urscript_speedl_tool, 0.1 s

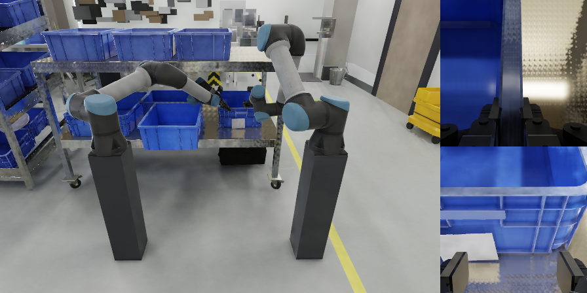R 209 543 1656, 0 57 82, 100 0 0, 60. L 62 609 1799, 74 68 1, 1 0 -100, 10. Camera 758, 0 45 89, 100 0 0

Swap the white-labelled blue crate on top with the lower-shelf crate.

speedl(in_tool([0.000, 0.000, 0.000, 0.00, 0.00, 0.00]), a=5) # right
rq_move(76) # right
speedl(in_tool([-0.006, 0.000, 0.007, -0.01, -0.07, 0.01]), a=5) # left
rq_move(104) # left
